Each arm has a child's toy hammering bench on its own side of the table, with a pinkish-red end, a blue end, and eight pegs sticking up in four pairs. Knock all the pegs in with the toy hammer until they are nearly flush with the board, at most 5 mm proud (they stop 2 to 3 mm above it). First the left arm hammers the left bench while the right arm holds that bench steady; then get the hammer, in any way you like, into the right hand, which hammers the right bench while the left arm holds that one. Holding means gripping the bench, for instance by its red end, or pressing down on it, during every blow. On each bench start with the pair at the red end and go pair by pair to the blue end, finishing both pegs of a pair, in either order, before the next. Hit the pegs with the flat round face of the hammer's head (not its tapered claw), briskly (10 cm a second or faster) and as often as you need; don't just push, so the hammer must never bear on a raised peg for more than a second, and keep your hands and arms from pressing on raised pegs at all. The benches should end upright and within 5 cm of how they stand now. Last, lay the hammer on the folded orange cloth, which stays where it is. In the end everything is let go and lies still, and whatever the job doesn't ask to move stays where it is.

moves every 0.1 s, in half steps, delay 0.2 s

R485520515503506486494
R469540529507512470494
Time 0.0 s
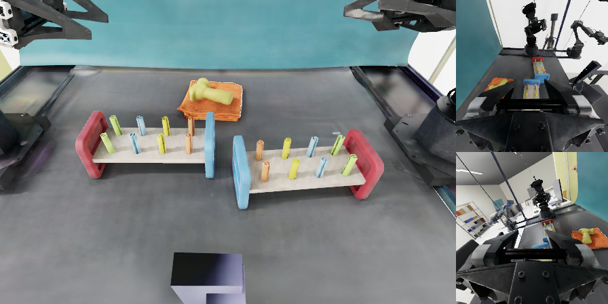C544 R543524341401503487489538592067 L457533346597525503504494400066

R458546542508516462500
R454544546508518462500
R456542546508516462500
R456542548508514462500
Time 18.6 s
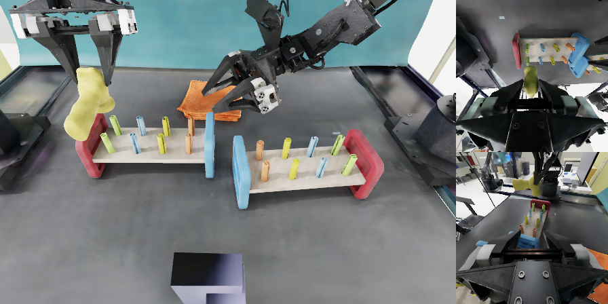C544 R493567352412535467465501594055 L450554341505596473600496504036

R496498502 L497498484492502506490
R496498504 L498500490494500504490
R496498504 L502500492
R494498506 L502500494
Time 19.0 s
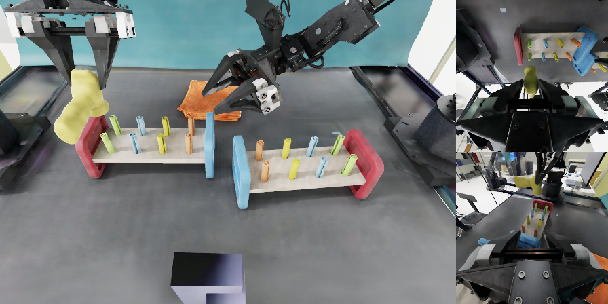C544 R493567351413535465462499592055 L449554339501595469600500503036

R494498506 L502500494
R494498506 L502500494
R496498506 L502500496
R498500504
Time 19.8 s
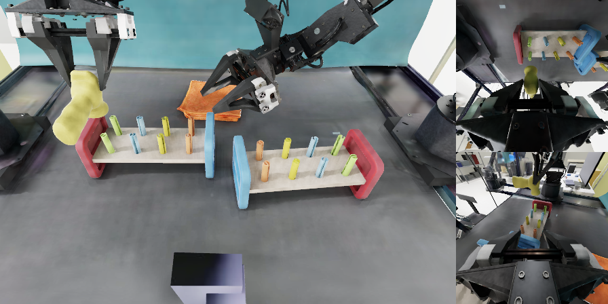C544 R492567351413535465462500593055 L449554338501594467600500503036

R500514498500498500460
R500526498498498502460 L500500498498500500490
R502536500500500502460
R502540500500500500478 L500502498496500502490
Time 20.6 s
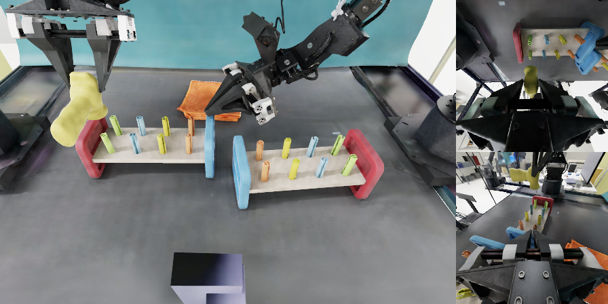C544 R492573352413533464462500593000 L449554337500594466600501502036

R508536498
R510540498502500494500
R512544497502498492500
R512550497502498490500
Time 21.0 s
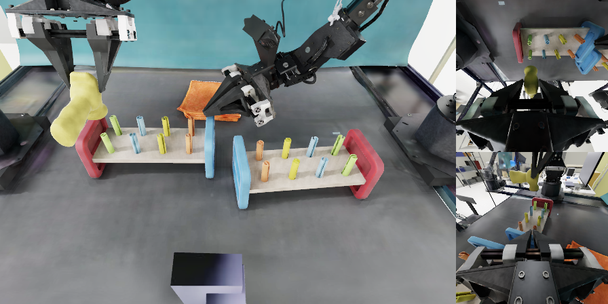C544 R491574352412530464462500593000 L449554337500594465600501502036

R514552499502498490500
R516550499505500488500
R518552497505500486500
R518550499505500486500
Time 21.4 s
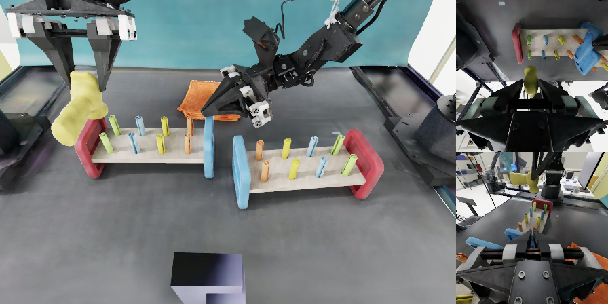C544 R490573352411527464462499593000 L450554338500594465600501503036

R520552499503500484500
R520550499503500484500
R520550499503500484500
R520550499505500484500
R520550499505500484500
R520552499503500484500 L498526500
R520552499503500484500 L496554502
R520550499503500484500 L494578502
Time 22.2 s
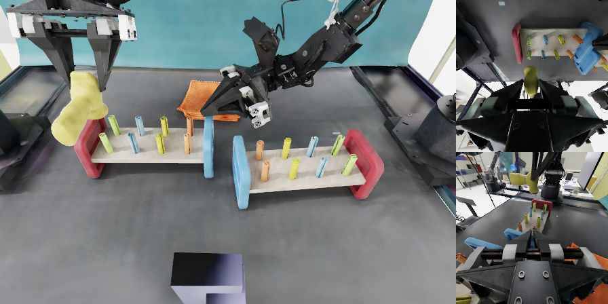C544 R490573352411527464462499593000 L450554338500594465600501502036

R520550499503500484500 L494588502
R520550499505500484500 L494592500
R520550499505500484500 L492592500
R520552499503500484500 L490594500
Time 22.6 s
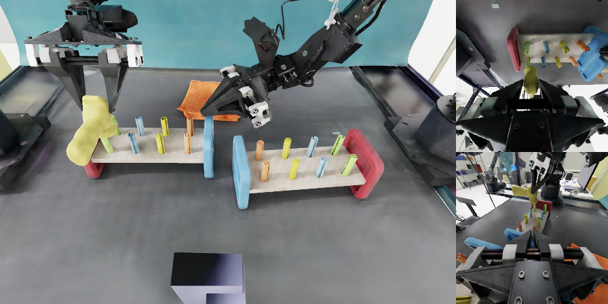C544 R490573352411527464462499593000 L450566338501594465600500502036

R520552499503500484500 L488570499
R520550499503500484500 L486544497
R520550499503500484500 L486484499
R520550499505500484500 L484434501502500506490
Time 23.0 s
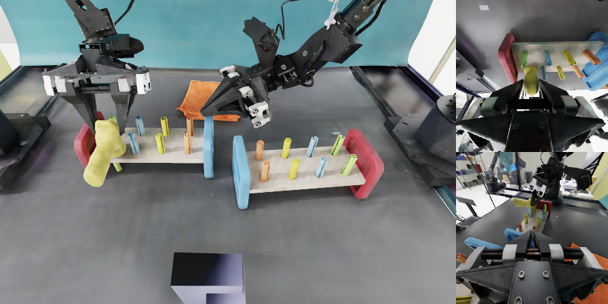C544 R490573352411527464462499593000 L451576338503593465600498503037

R520550499505500484500 L483400523502500506490
R520552499503500484500 L496382546
R520552499503500484500 L497418568
R520550499503500484500 L497452578
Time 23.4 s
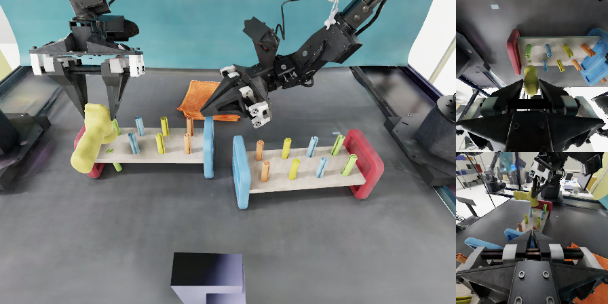C544 R490573352411527464462499593000 L449565339500593464600501502036

R520550499503500484500 L498510554
R520550499505500484500 L499554526
R520550499505500484500 L498578504
R520552499503500484500 L494588496
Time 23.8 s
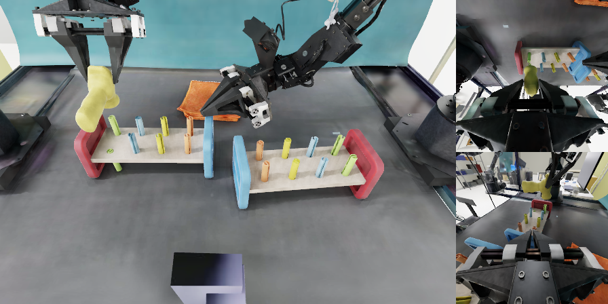C544 R490573352411527464462499593000 L450559351501594465600500504036

R520552499503500484500 L492590496
R520550499503500484500 L492594496
R520550499503500484500 L490568494
R520550499505500484500 L488544495
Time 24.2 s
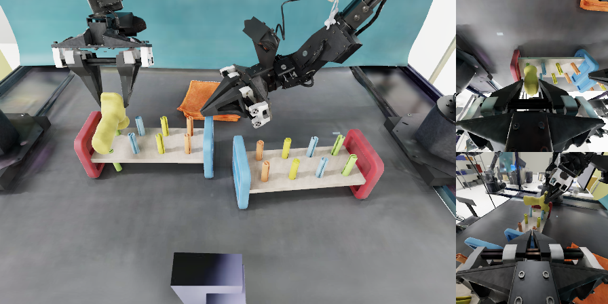C544 R490573352411527464462499593000 L451572351502594465600500504036

R520550499505500484500 L486484495
R520552499503500484500 L484434495502502506490
R520552499503500484500 L501398480
R520550499503500484500 L526382465
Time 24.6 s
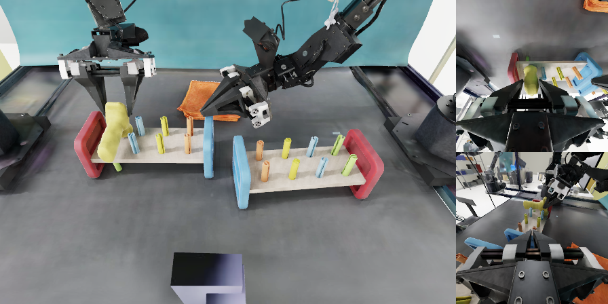C544 R490573352411527464462499593000 L450574351502593465600500505037

R520550499503500484500 L538422454
R520550499505500484500 L536464456
R520550499505500484500 L527490467
R520552497503498484500 L530480463
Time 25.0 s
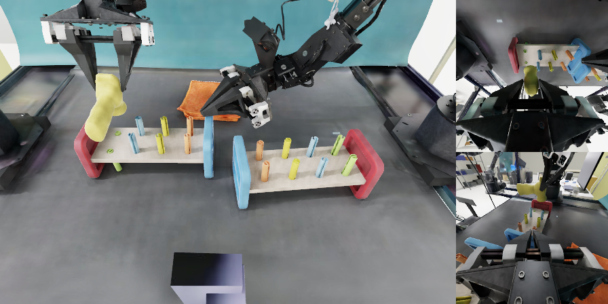C544 R490573352411527464462499593000 L454559346500594465600501504037

R520552497503498484500 L538464458
R520550499505500484500 L528470465
R518550499505500486500 L513486481
R520550499503500486500 L504494494
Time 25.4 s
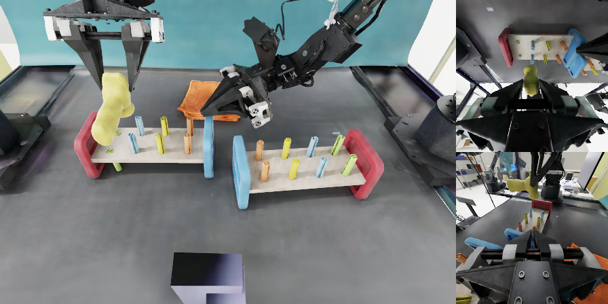C544 R490573352411527464462499593000 L460555340500594466600501504037

R520550499503500484500 L502496498
R520550499503500484500
R520552499503500484500
R520550499505498484500
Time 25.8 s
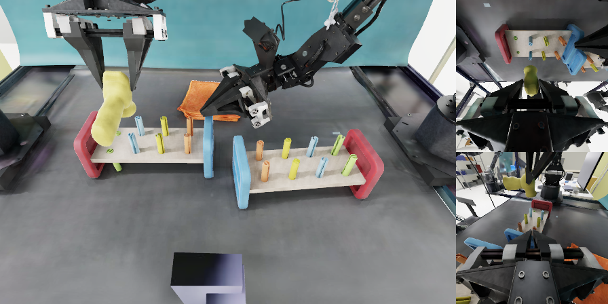C544 R490573352411527464462499593000 L461554339500594466600501503037

R520550499505498484500
R520548499503500484500 L498528498492502498490
R520550497503500484500 L498554498482502495490
R520550497503500484500 L494580500486500497490
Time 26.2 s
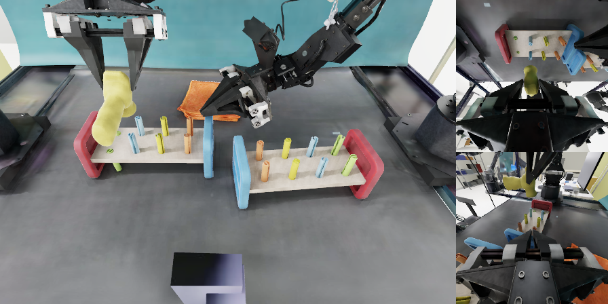C544 R490573352411527464462498593000 L461554338500594465600501503037

R520550499503500484500 L492588504492496502490
R520550499503500484500 L492590502
R520550499503500484500 L492592502
R520550499503500484500 L490594502
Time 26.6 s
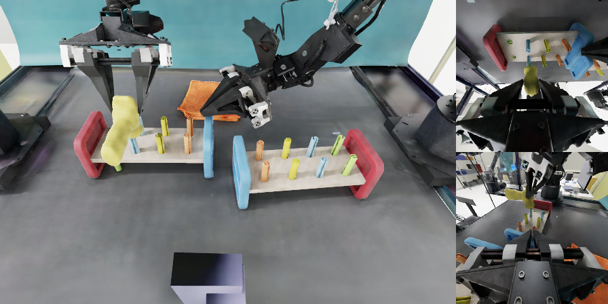C544 R490573352411527464462498593000 L462566338502591459600499503036

R520550499503500484500 L490570502
R520550499503500484500 L488546501
R520550499503500484500 L486484503
R520550499503500484500 L484434503
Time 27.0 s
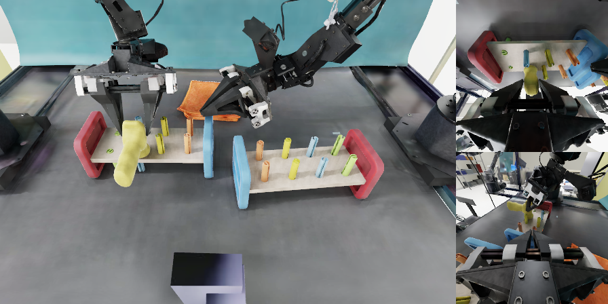C544 R490573352411527464462498593000 L463576338504591458600497504037

R520550499503500484500 L483400525
R520550499503500484500 L496380548
R520550499503500484500 L497416572
R520550499503500484500 L496454582
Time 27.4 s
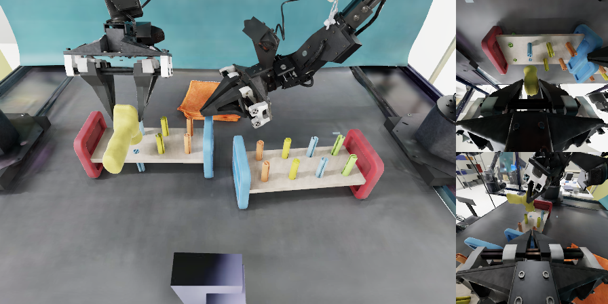C544 R490573352411527464462498593000 L461566339500591458600501502037

R520550499503500484500 L497510556
R520550499503500484500 L497552528
R520550499503500484500 L498578506
R520550499503500484500 L492590500
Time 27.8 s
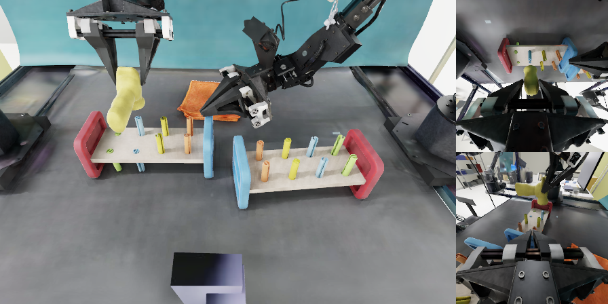C544 R490573352411527464462498593000 L461560350502591458600500504037

R520550499503500484500 L492590498
R520550499503500484500 L490592498
R520550499503500484500 L490570498
R520550499503500484500 L488544497
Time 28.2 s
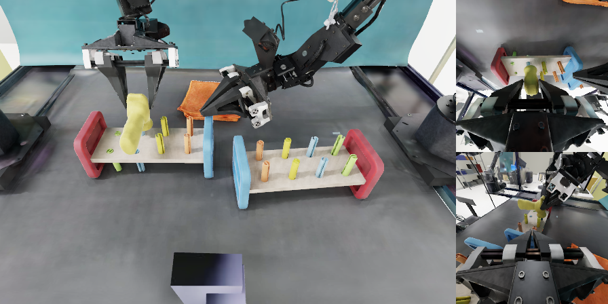C544 R490573352411527464462498593000 L462573351503591458600499504037

R520550499503500484500 L488482497
R520550499503500484500 L484434499
R520550499503500484500 L501398482
R520550499503500484500 L525378469
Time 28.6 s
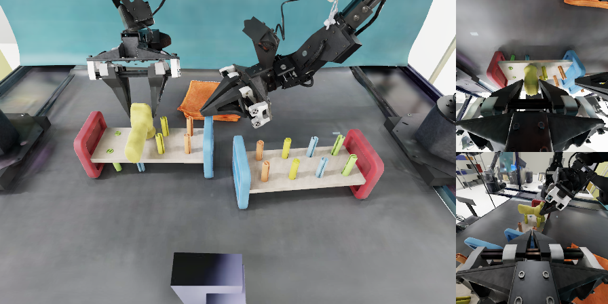C544 R490573352411527464462498593000 L462575351503591458600499504037

R520550499503500484500 L538418458
R520550499503500484500 L536460456
R520550499503500484500 L528486465
R520550499503500484500 L532478465
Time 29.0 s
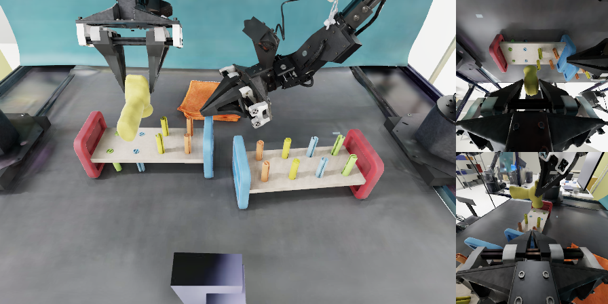C544 R490573352411527464462498593000 L466559346501591458600501504037

R520550499503500484500 L540464460
R520550499503500484500 L527470469
R520550499503500484500 L513484483
R520550499503500484500 L502494496
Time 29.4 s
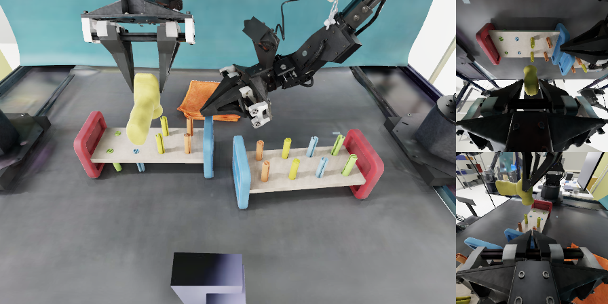C544 R490573352411527464462498593000 L472555340501591459600500504037

R520550499503500484500
R520550499503500484500
R520550499503500484500
R520550499503500484500
R520550499503500484500
R520550499503500484500
R520550499503500484500 L500526502498500498490
R520550499503500484500 L500554504494500496490
R520550499503500484500 L496580504
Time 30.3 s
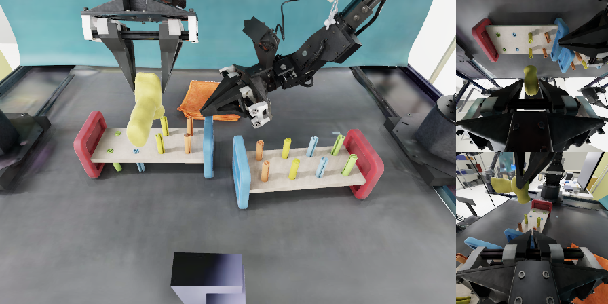C544 R490573352411527464462498593000 L473554338501591458600500503036

R520550499503500484500 L494592504
R520550499503500484500 L492596502
R520550499503500484500 L490598500
R520550499503500484500 L490598500
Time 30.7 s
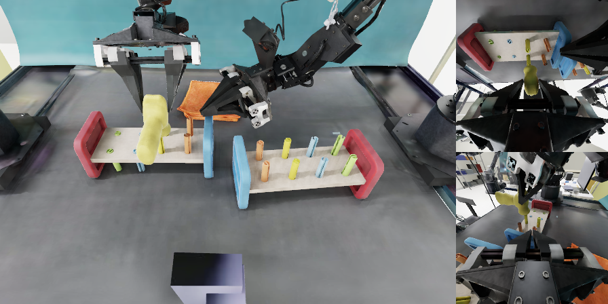C544 R490573352411527464462498593000 L473565338504590456600497503036

R520550499503500484500 L488576499
R520550499503500484500 L488550499
R520550499503500484500 L486486499502502506490
R520550499503500484500 L484436499502502508490
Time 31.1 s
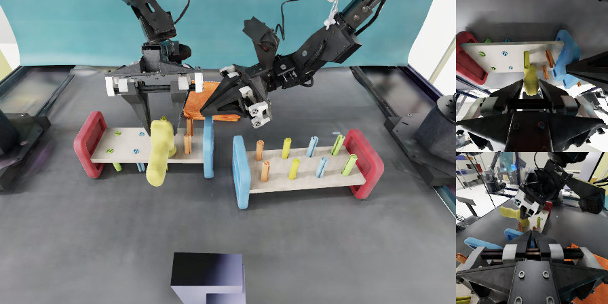C544 R490573352411527464462498593000 L474576338506589456600496504037

R520550499503500484500 L485402521502502506490
R520550499503500484500 L494382546
R520550499503500484500 L497416570
R520550499503500484500 L496452582
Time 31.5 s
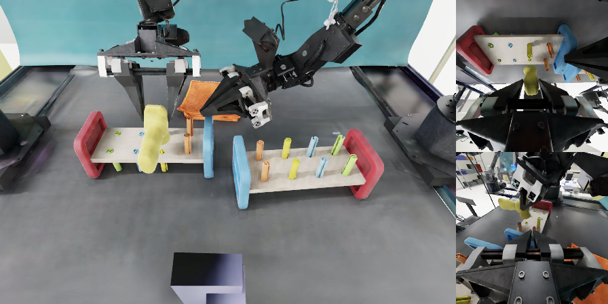C544 R490573352411527464462498593000 L473566339502590456600500503037

R520550499503500484500 L497512556
R520550499503500484500 L497556526
R520550499503500484500 L496582504
R520550499503500484500 L492594498
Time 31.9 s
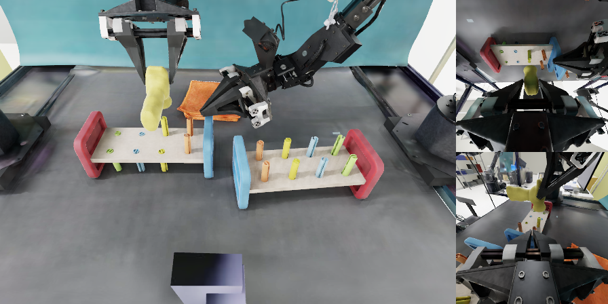C544 R490573352411527464462498593000 L473559351504590456600498505037

R520550499503500484500 L492596496
R520550499503500484500 L490598496
R520550499503500484500 L490574496
R520550499503500484500 L488550495
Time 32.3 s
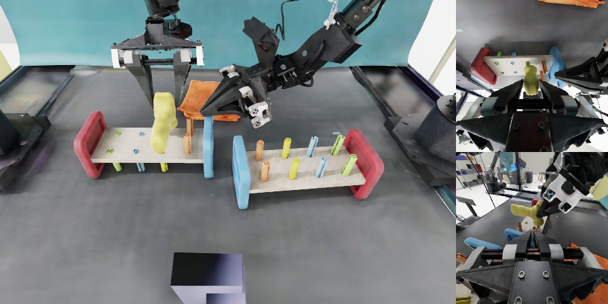C544 R490573352411527464462498593000 L474572351505590456600497505037

R520550499503500484500 L488486495
R520550499503500484500 L486436495500504506490
R520550499503500484500 L501402480500504498490
R520550499503500484500 L526380465503502488490
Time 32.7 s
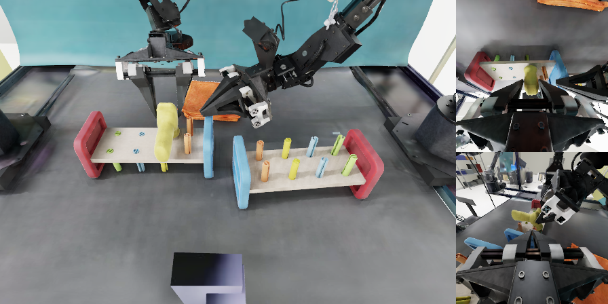C544 R490573352411527464462498593000 L473575351504590456600498505037

R520550499503500484500 L534420453503502484490
R520550499503500484500 L532460453501504484490
R520550499503500484500 L522488467500504490490
R520550499503500484500 L527476467501500488490
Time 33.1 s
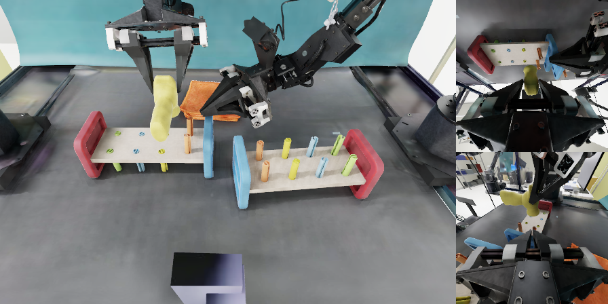C544 R490573352411527464462498593000 L477560346507590456600494504037

R520550499503500484500 L534460459501500484490
R520550499503500484500 L528466465501502486490
R520550499503500484500 L513478479500502492490
R520550499503500484500 L502488494
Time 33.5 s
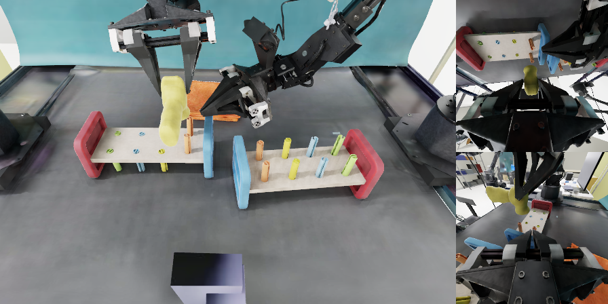C544 R490573352411527464462498593000 L482557341513589456599488504037

R520550499503500484500 L500492498
R520550499503500484500 L502492498
R520550499503500484500 L502492498
R520550499503500484500 L500492498
R520550499503500484500 L500496498
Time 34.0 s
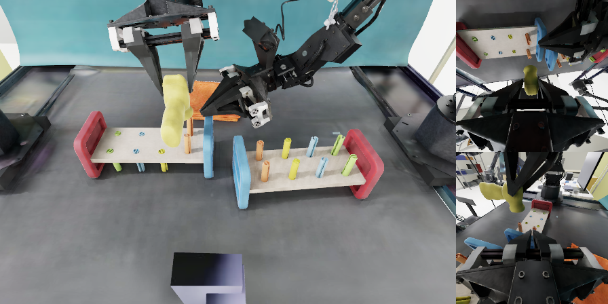C544 R490573352411527464462498593000 L483556339514589456599486504037

R520550499503500484500
R520550499503500484500
R520550499503500484500
R520550499503500484500 L500528500498500498490
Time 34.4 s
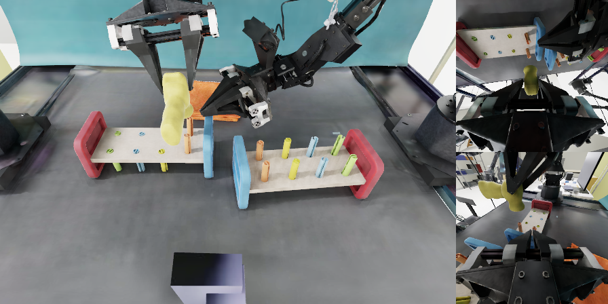C544 R490573352411527464462498593000 L483555339515589456599485504037

R520550499503500484500 L500554498494500496490
R520550499503500484500 L496580498
R520550499503500484500 L494596500
R520550499503500484500 L492602504498500506490
R520550499503500484500 L492602504500500506490
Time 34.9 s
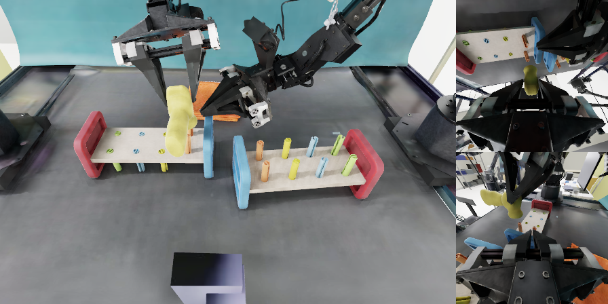C544 R490573352411527464462498593000 L484561338519587454598481504037

R520550499503500484500 L490604504500500506490
R520550499503500484500 L488584503500500508490
R520550499503500484500 L486558501500500508490
R520550499503500484500 L486490501500500506490
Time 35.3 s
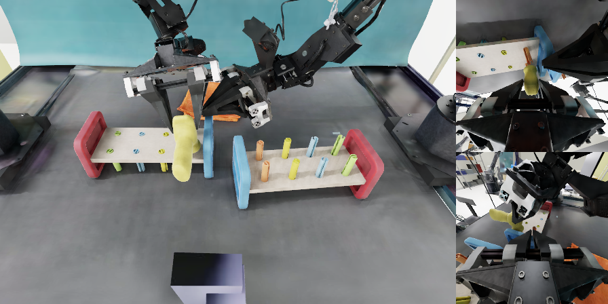C544 R490573352411527464462498593000 L484575338519587454598481504037

R520550499503500484500 L484442501502500508490
R520550499503500484500 L487406525502502506490
R520550499503500484500 L496384548
R520550499503500484500 L497420572
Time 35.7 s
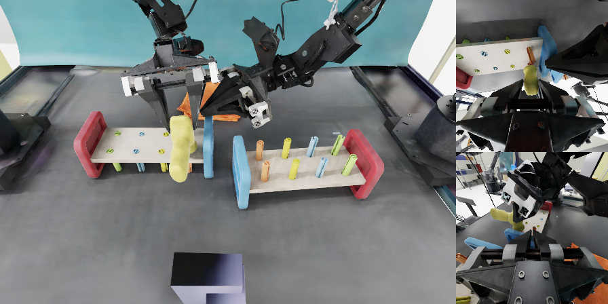C544 R490573352411527464462498593000 L483571338516587454599484504036

R520550499503500484500 L494456584
R520550499503500484500 L495516558
R520550499503500484500 L497558528
R520550499503500484500 L498586508
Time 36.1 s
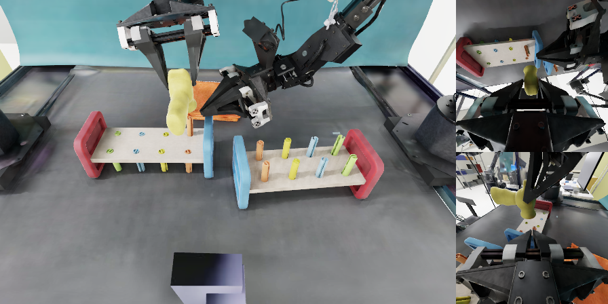C544 R490573352411527464462498593000 L483558349517587454598483504036

R520550499503500484500 L492600500
R520550499503500484500 L492602498
R520550499503500484500 L492602498
R520550499503500484500 L490582498498500506490
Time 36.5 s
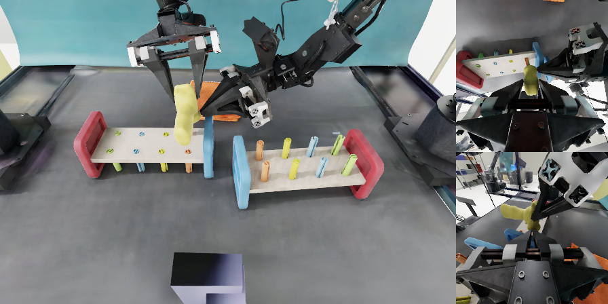C544 R490573352411527464462498593000 L484568352519587455598481504036

R520550499503500484500 L488558497498500506490
R520550499503500484500 L488492495500500506490
R520550497503500484500 L490440498500500508490
R520550497503500484500 L468404497500502506490
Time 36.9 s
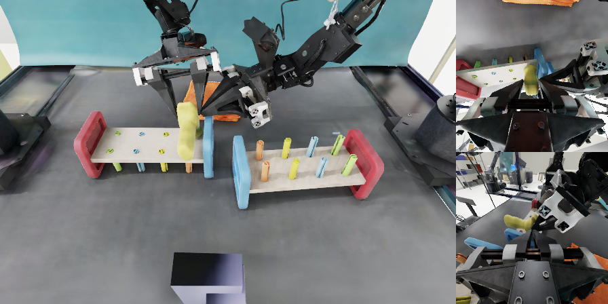C544 R490573352411527464462499593000 L484576352519587454598481505036

R520550499503500484500 L452384498
R520550499503500484500 L458418500
R520550499503500484500 L474454505
R520550499503500484500 L464466506
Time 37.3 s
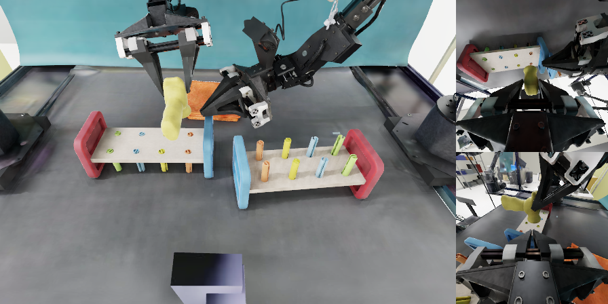C544 R490573352411527464462499593000 L479561350516587454599483503036

R520550499503500484500 L448462506
R520550499503500484500 L456474506
R520550497503500484500 L474496505
R520550499503500484500 L486510501498498506490
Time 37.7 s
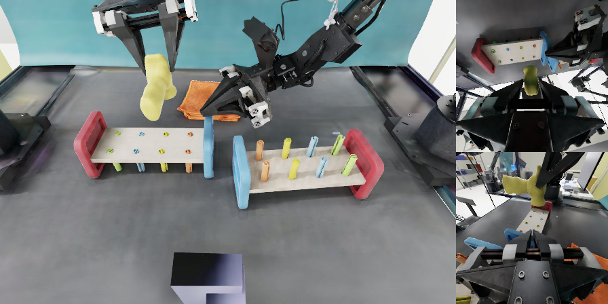C544 R490573352411527464462499593000 L473552350518587455598481503036

R520550499503500484500 L490512502
R520550499503500484500 L490512502
R520550499503500484500 L490512502
R520550499503500484500 L494508502
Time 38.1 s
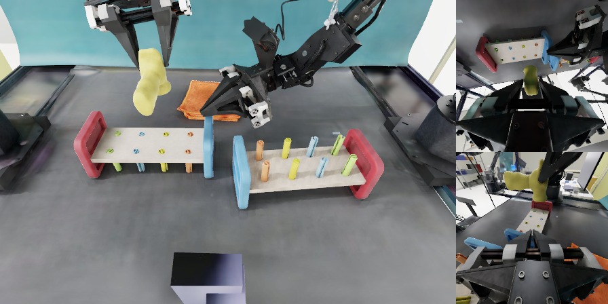C544 R490573352411527464462499593000 L472551351518587454598482503036

R520550499503500484500 L498504502
R520550499503500484500 L498504502
R520550499503500484500 L500504502
R520550499503500484500 L498504500
